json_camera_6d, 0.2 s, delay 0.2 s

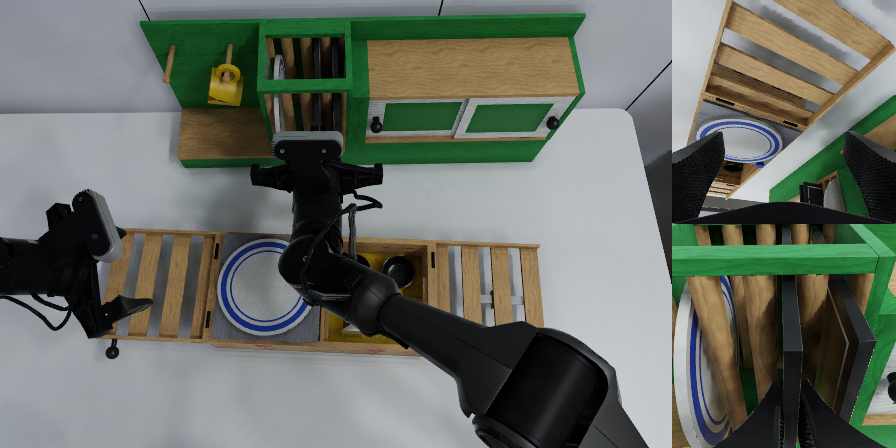R -24 -118 700, -1 -78 63, 100 -1 0, 6. L -260 57 654, 42 10 90, -45 -84 31, 94. Camera 799, 0 -35 -94
{"right": {"position": [-0.024, -0.118, 0.700], "rotation": [-0.004, -0.630, -0.777, 1.000, -0.007, 0.000], "gripper": 0.006}, "left": {"position": [-0.260, 0.057, 0.654], "rotation": [-0.787, 0.534, 0.309, -0.449, -0.840, 0.305], "gripper": 0.094}}

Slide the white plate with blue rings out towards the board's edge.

{"right": {"position": [-0.024, -0.121, 0.702], "rotation": [0.001, -0.637, -0.771, 1.000, -0.011, 0.010], "gripper": 0.021}, "left": {"position": [-0.260, 0.057, 0.654], "rotation": [-0.787, 0.534, 0.309, -0.449, -0.840, 0.305], "gripper": 0.094}}
